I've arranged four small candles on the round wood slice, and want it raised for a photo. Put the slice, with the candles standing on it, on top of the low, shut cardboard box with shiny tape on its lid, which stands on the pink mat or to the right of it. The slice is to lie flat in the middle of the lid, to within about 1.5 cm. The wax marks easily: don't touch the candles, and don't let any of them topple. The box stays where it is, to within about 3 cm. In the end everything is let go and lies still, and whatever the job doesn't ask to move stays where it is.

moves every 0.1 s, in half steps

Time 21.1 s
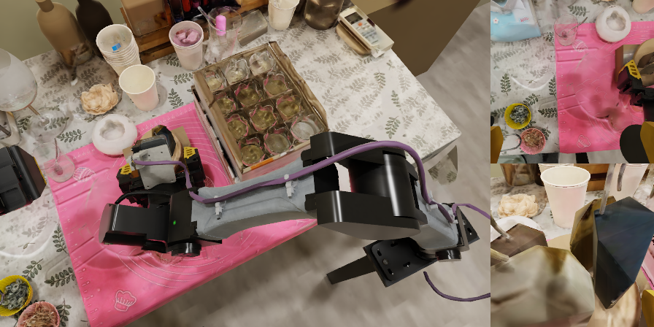C568 R456657317474538589596499528090 L420603282482590539591500542093

R500504500497500501514
hold
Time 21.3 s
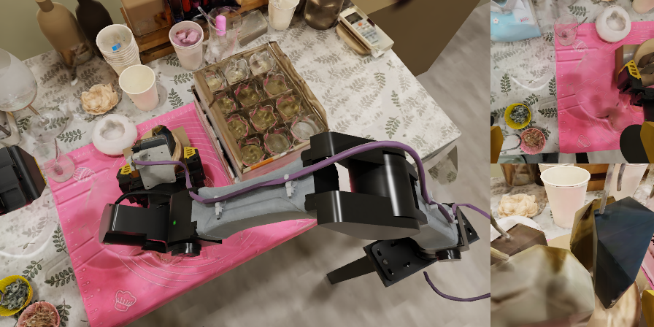C568 R456657317475538589596499528091 L420603282482590539591500542093

hold
hold
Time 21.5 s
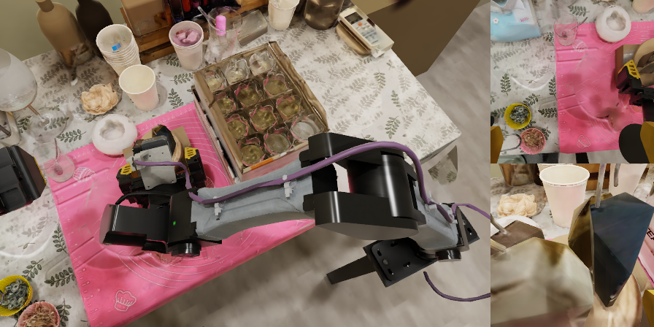C568 R456657317475538589596500528092 L420603282482590539591500542093

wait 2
R498482492500494500500
R496466483499492502500
R497442467500488504500
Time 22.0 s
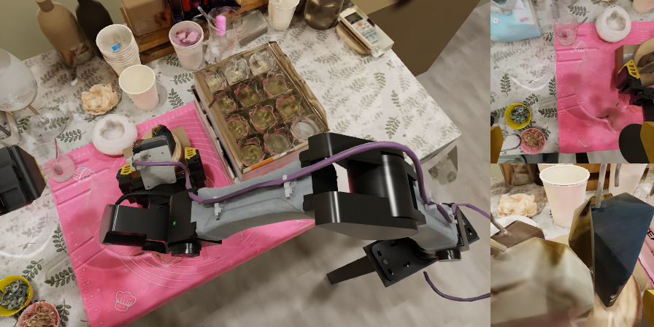C568 R456657317475538589596499528092 L420603282482590539591500542093

R497420451499484509500
R503408441501482510500
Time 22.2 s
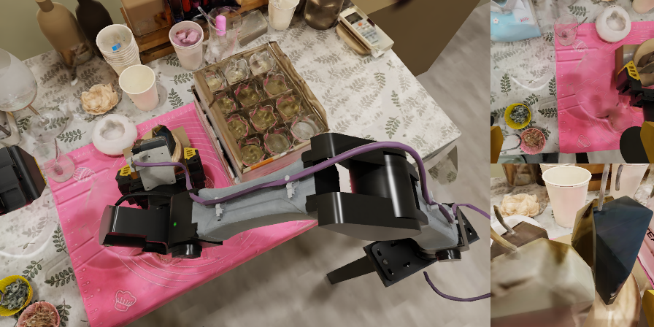C568 R456655315473538588596500530092 L420603282482590539591500542093

R508398430501478510500
R512402427502478508500
